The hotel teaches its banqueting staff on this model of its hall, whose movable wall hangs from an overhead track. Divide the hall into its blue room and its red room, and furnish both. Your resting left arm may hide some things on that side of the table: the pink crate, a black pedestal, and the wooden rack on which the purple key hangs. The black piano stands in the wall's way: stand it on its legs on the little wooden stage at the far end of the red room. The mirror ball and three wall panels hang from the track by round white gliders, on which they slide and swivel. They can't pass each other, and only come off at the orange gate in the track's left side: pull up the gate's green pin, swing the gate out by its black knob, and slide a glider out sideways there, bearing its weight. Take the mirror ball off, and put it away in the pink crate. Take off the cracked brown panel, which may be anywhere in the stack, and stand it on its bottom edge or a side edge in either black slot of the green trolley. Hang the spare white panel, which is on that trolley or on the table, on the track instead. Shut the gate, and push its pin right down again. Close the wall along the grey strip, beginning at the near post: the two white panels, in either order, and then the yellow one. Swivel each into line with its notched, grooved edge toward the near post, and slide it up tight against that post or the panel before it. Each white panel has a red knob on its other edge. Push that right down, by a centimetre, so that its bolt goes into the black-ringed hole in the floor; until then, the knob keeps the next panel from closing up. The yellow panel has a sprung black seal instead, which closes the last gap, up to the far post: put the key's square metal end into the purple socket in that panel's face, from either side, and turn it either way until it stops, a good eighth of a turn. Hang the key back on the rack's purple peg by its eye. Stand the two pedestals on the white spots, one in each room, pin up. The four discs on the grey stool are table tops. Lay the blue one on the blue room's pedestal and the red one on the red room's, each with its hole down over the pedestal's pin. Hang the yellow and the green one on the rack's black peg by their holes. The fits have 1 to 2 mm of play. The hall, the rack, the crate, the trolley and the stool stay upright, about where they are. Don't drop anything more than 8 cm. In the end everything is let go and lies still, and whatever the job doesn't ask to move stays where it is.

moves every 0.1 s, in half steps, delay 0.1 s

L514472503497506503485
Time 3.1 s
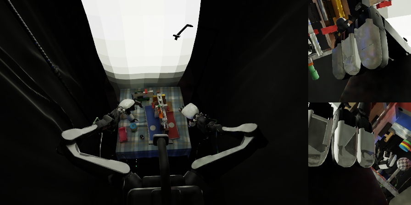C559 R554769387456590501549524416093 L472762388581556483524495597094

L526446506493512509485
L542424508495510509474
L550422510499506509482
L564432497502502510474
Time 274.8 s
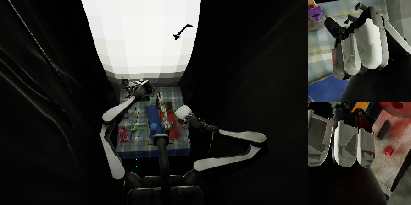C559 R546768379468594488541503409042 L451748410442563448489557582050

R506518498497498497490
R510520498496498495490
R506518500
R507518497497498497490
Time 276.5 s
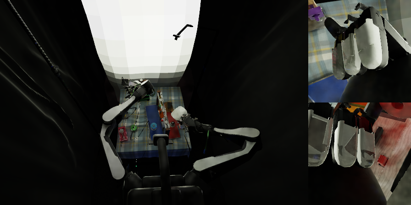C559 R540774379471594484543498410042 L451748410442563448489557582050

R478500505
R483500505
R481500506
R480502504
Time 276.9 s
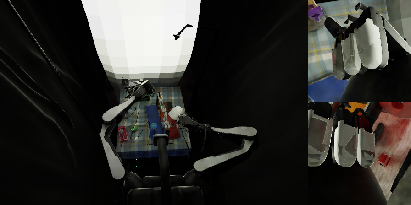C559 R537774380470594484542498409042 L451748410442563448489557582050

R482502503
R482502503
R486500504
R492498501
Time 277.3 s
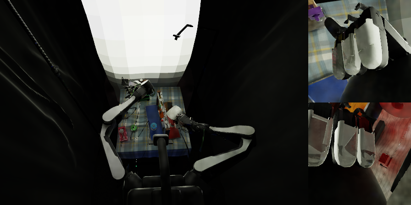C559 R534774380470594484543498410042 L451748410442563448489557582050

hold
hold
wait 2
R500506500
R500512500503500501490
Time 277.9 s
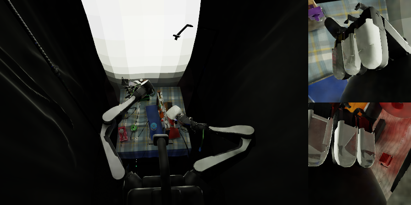C559 R533774381469594484542499409042 L451748410442563448489557582050

R502514499
R504516498
R502518499
R502516499
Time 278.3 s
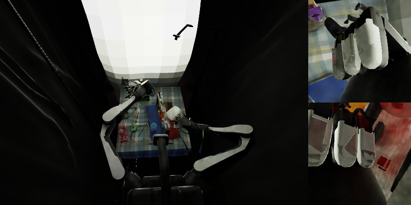C559 R533776381469594485542500409042 L451748410442563448489557582050

R502510499
R500504500
hold
hold
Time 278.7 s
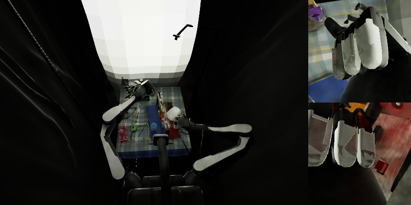C559 R533777381469594485542500409042 L451748410442563448489557582050

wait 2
R502500499500500500528 L482516503507500491500
R500500500500500500528 L463532505515502485500
R500500500500500500521 L440544501521502478500
R500500500500500500513 L427552496524500475500
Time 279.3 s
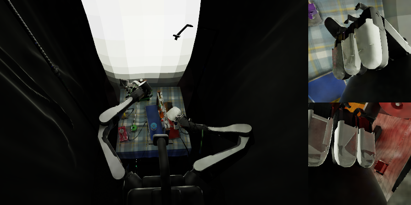C559 R533778381469594485543500410053 L450752412447571454495552585050

R500500500500500500508 L427554491526500474505
R500500500500500500506 L431556490528500473505
R502476499498500501505 L440560486525500472506
R506454500498498501505 L442562485523500473505
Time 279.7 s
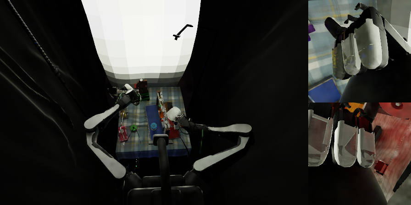C559 R533777380470594485543499410059 L440763412463587469503535594051

R519446503502500504506 L442560485521500472506
R530456500502500506505 L443556483521502472505
R553480497503502501507 L445544482516502472505
R569496499503502501507 L448536480513502473505
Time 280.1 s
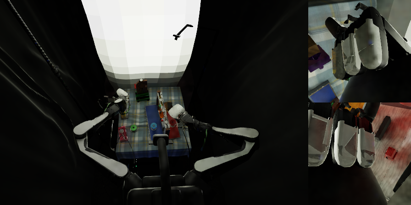C559 R537770381468594485542500409060 L433774411484597484508517598053

R577502498501502497508 L458522483510502476505
R579502497501500493507 L466514482507504480505
R574498500501500493508 L476506480503502481505
R574498500501500493507 L478502474500500485505
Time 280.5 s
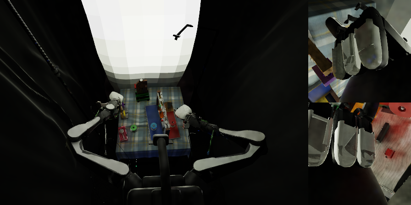C559 R548770380466593485542501409064 L427778409502600492511507599054

R567498500501500493508 L481494471500500485505
R565496501501500493507 L483490466501500487500
R543496504502502495506 L484484457499500487505
R524496505502502495505 L487478449499500487500
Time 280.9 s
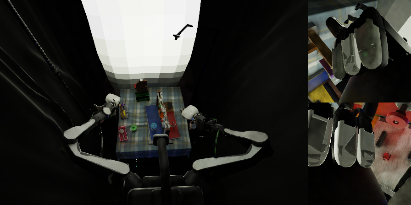C559 R558770379468593484543499410067 L426776404515599494511505599056

R505498502502500499505 L495472437498500486505
L500468428498500486500
L498478449499500492500
L506480452500502494500
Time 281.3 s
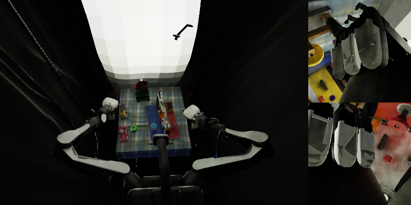C559 R560770379469594485543500410068 L427772393526596492513504599057

L523480445499502487500
L535480433498504486500
L540488435498506486505
L546496439498508484505
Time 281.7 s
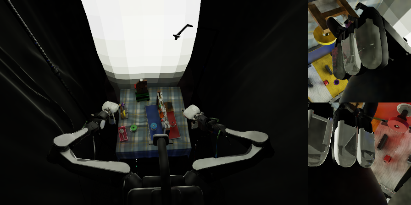C559 R560770379469594485543500410068 L432769384535593492515503599057

L551502442496508484500
L533502460497506493500
L536512467498506490500
L540518472501504487500
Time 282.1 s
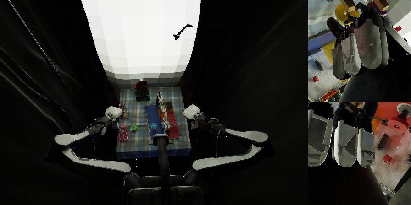C559 R560769379469594485543500410068 L441769375544589489520503598059

L542524471500504489500
L544524471497504488500
L538520476498504490500
L520512485498504494500
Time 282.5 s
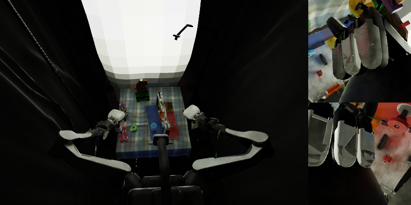C559 R560770379469594485543500410068 L447772371548587489521501598059

L517512489498502496500
L513512490498500496500
L515514489498500494500
L517514489
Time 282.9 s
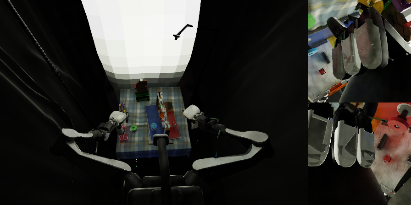C559 R560770379469594485543500410068 L449774370551585488522500598059

L515514489500500496500
L515512489
L514512488498502496500
L511508491
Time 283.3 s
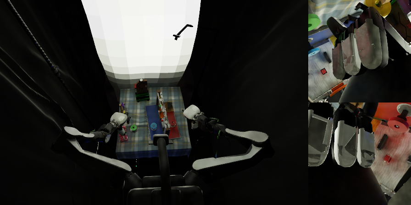C559 R560770379469594485543500410068 L451776369553584489521500598059

L504504494
hold
hold
hold
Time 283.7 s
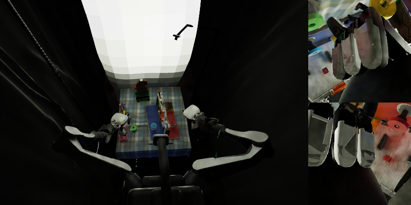C559 R560770379469594485543500410068 L452776368554584488522500598059

L517504510497500488500
L530508520498500479500
L523510519498500486500
L521512515499500487500
L525512513498500484500
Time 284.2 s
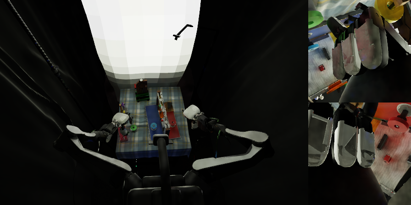C559 R560770379469594485543500410068 L456778370562578486522500598059

L527512513498500484500
L522512512497500488500
L514508507498500494500
L508510503
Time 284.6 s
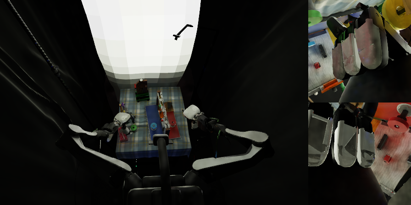C559 R560770379469594485543500410068 L460779372568571485522500598059

L507512501
L508514499
L508514499499500498500
L510514498
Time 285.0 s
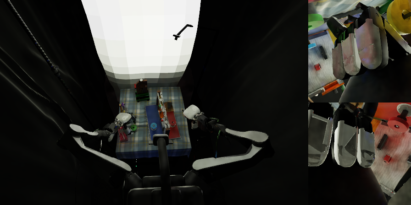C559 R560770379469594485543500410068 L462781372569571485522500598059

L506512500499500498463
L502506499499500498463
L500502500500500500473
L498500501500500500486
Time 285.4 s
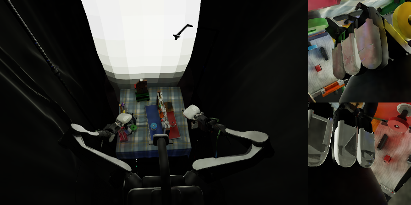C559 R560770379469594485543500410068 L463782372570570485522500598041

L498500501500500500486
L498500501501500502486
hold
hold
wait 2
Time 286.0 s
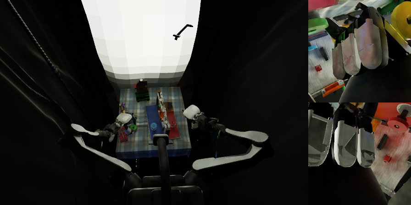C559 R560770379469594485543500410068 L463782372569570485522499598041

L505482502500498506490
L510464504500498515490
L513466501498498522490
L517474499499500524490
L519484499497502523490
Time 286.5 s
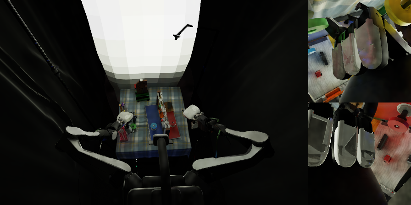C559 R560770379469594485543500410068 L462780373558580486519503598041

L522488502496502521490
L521488509497502519490
L520488511497502514490
L518490516497502514490
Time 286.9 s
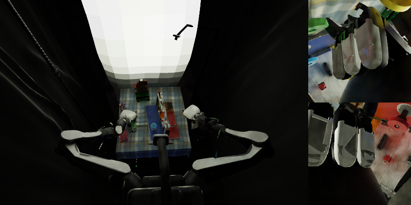C559 R560770379469594485543500410068 L462778374542589484518509598041

L513490521496502517490
L516490524497502519490
L515488526498502520490
L512488528493502525490
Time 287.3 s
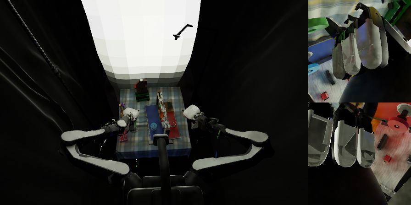C559 R560770379469594485543500410068 L463778376528594480518516597041

L510490528490502528490
L510490535489502531490
L508494536488502533490
L507494536486502534490
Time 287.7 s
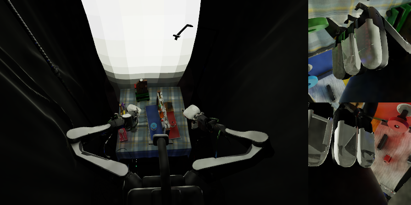C559 R560770379469594485543500410068 L461777381505596471515528595041

L507496536483504533490
L507496538483504533490
L507494538483502533490
L508492536482502534490
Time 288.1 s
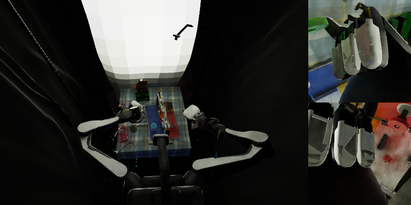C559 R560770379469594485543500410068 L459776387481590461509542590041

L508492534482502534490
L505492533482502534490
L504492531483502533490
L507496521490502522490
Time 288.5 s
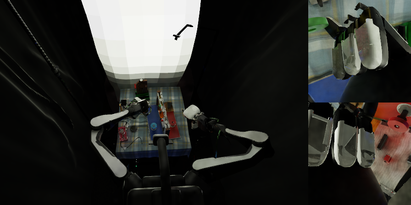C559 R560770379469594485543500410068 L457774393460577451500554584041

L504498516490502517490
L499498513489502520490
L493500514489500520490
L498500510491500515490
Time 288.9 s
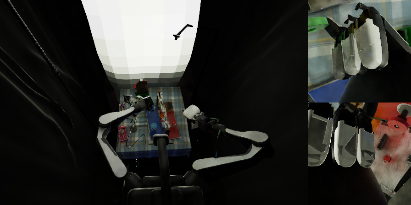C559 R560770379469594485543500410068 L457773396449567446493560580041

L498502505495500509490
L492502501497500508490
L487502501495500509490
L487500499496500506490
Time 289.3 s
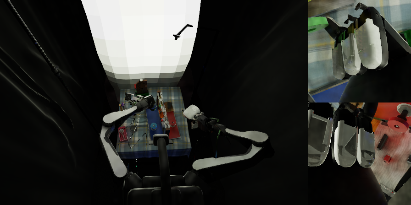C559 R560770379469594485543500410068 L455773397444561444490562578041

L494500500
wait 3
L494502496
L489502494499500498490
L489502494
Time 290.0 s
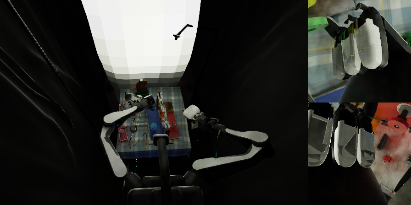C559 R560770379469594485543500410068 L454773397443560444489563577041

L486500497
L488500498
L488500498
L492500497
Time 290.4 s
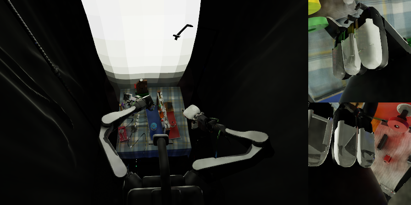C559 R560770379469594485543500410068 L452773396444560443489563577041

L495500498
hold
hold
hold
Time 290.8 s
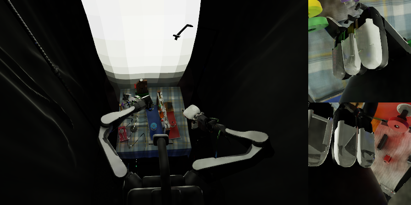C559 R560770379469594485543500410068 L451773396444560443489563577041

L495502498
L490502498
L490502498
L491504499
L491506499
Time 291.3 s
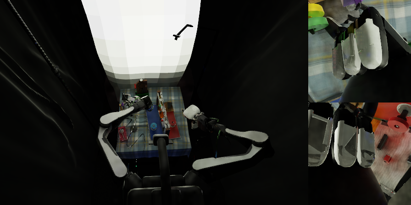C559 R560770379469594485543500410068 L450773396444560443489563577041

L493504499499500498518
L496500500499500498518
L498500501500500500513
L502500499500500500508
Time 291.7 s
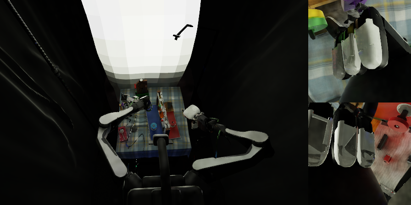C559 R560770379469594485543500410068 L449774396444560443489563577046

L502500499500500500506
L503500501500500500505
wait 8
L512486512
L526472526
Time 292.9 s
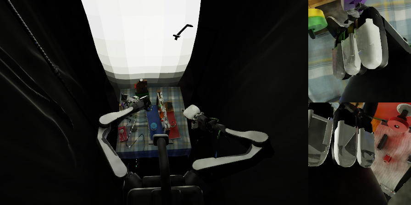C559 R560770379469594485543500410068 L449774396443560443489563577049

L532460530501500497506
L532454530503500497506
L515432520502500499515
L500410511500500500514
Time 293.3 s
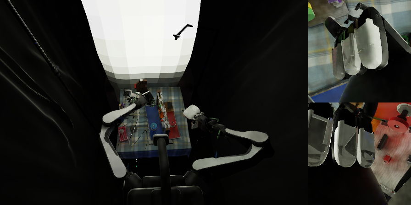C559 R560770379469594485543500410068 L453767401443560443490563577052

L494414507502498499517
L491426504504498498514
L494460500502498499510
L496486500500500500507
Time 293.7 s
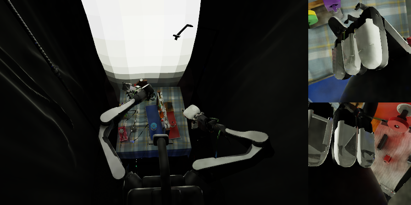C559 R560770379469594485543500410068 L453752402444561444490562578065

L497500499500500500505
L497500499500500500505
hold
hold
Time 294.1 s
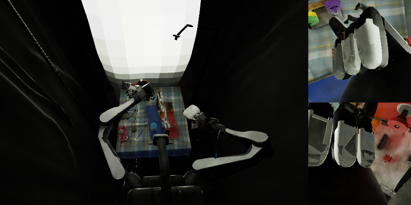C559 R560770379469594485543500410068 L453751402443561444490562578067

hold
hold
hold
hold
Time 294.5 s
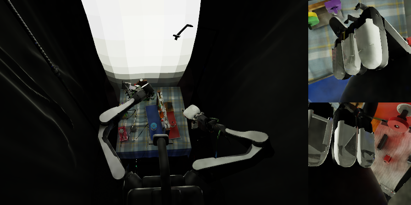C559 R560770379469594485543500410068 L453751402443561444490562578068

hold
hold
hold
hold
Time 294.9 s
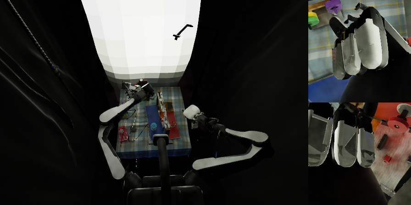C559 R560770379469594485543500410068 L453751402443561444490562578068

hold
hold
hold
hold
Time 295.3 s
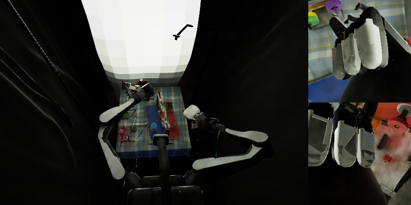C559 R560770379469594485543500410068 L453751402443561444490562578068

done
